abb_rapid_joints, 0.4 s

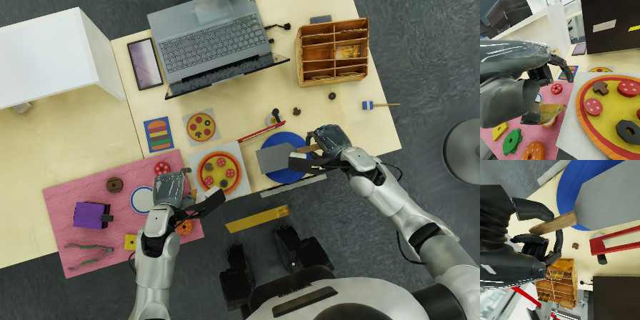R joints -18 -18 25 -98 38 27 33, 376 -186 96, 1 33 -94, 100 -1 1, 18, tips 28 112 124, 18 137 133, 2 107 74, -20 110 78, -39 109 74. L joints -24 19 -28 -94 -43 -31 16, 399 175 116, -4 -26 -97, -100 2 3, 50, tips 55 -104 119, 62 -160 129, 28 -105 68, 7 -114 72, -12 -119 68. Camera 348 44 1263, 6 -2 -100, -34 -94 0
T_ROB_R: MoveAbsJ [-18.0,-18.5,25.3,-97.5,37.9,27.4,32.9], vmax, fine, tool0;
T_ROB_R: g_MoveTo 18.5;
T_ROB_R: Set_thumb [28.3,112.3,123.9];
T_ROB_R: Set_index [18.0,137.3,133.4];
T_ROB_R: Set_middle [2.0,107.1,74.2];
T_ROB_R: Set_ring [-19.5,110.1,77.7];
T_ROB_R: Set_little [-39.5,108.7,74.3];
T_ROB_L: MoveAbsJ [-23.9,19.1,-28.0,-93.9,-42.8,-30.9,15.5], vmax, fine, tool0;
T_ROB_L: g_MoveTo 49.7;
T_ROB_L: Set_thumb [55.2,-104.2,119.4];
T_ROB_L: Set_index [62.0,-160.5,129.2];
T_ROB_L: Set_middle [28.4,-105.1,67.5];
T_ROB_L: Set_ring [7.3,-114.2,72.0];
T_ROB_L: Set_little [-12.4,-119.4,68.1];

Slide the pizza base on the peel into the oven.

T_ROB_R: MoveAbsJ [-17.8,-13.7,23.7,-97.4,41.0,29.6,32.9], vmax, fine, tool0;
T_ROB_R: g_MoveTo 0.0;
T_ROB_R: Set_thumb [28.1,111.8,124.2];
T_ROB_R: Set_index [18.0,137.5,133.5];
T_ROB_L: MoveAbsJ [-24.1,19.0,-28.1,-93.7,-42.7,-31.0,15.5], vmax, fine, tool0;
T_ROB_L: g_MoveTo 47.5;
